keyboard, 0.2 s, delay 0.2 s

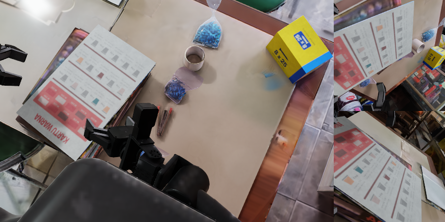R -157 804 169, -55 51 66, 78 60 18, 107. L -351 770 287, 84 52 -16, 22 -59 -77, 107. Camera 934, 0 97 23, 100 0 0

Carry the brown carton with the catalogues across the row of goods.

R> d1 f6 L> d1 f21 s4
